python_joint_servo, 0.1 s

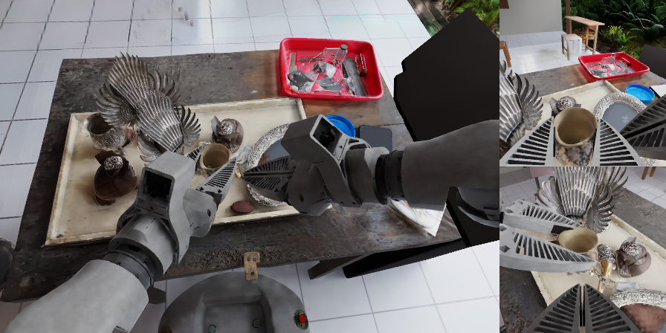R joints -36 -43 -46 -95 37 -54 35, 400 -47 121, 38 59 -71, 84 -54 0, 3. L joints 71 7 17 -113 -9 62 -7, 436 13 137, 79 -38 -47, -44 -90 0, 54. Base. Camera 183 1 568, 47 -10 -87, -11 -99 5
right.servo_j([-0.630, -0.757, -0.806, -1.657, 0.637, -0.938, 0.615])
right.gripper.move(0.003)
left.servo_j([1.234, 0.121, 0.298, -1.980, -0.151, 1.083, -0.115])
left.gripper.move(0.054)
base.move(0.000, 0.000, 0.000)

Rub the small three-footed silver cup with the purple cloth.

right.gripper.move(0.000)
left.servo_j([1.236, 0.121, 0.298, -1.980, -0.151, 1.082, -0.116])
left.gripper.move(0.036)
